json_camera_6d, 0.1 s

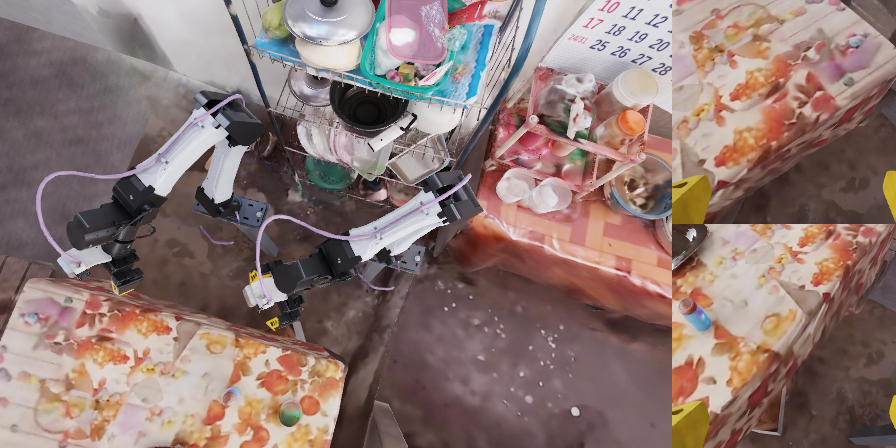R -167 177 869, -74 48 47, -43 -88 21, 91. L -519 108 854, -56 67 49, -69 -70 17, 93. Camera 868, 0 -24 -97
{"right": {"position": [-0.167, 0.177, 0.869], "rotation": [-0.513, 0.044, -0.857, -0.432, -0.876, 0.214], "gripper": 0.091}, "left": {"position": [-0.519, 0.108, 0.854], "rotation": [-0.460, 0.243, -0.854, -0.692, -0.701, 0.173], "gripper": 0.093}}

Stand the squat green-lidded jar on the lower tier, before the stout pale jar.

{"right": {"position": [-0.169, 0.256, 0.850], "rotation": [-0.404, 0.099, -0.909, -0.588, -0.790, 0.175], "gripper": 0.091}, "left": {"position": [-0.519, 0.109, 0.854], "rotation": [-0.460, 0.244, -0.854, -0.692, -0.701, 0.173], "gripper": 0.094}}
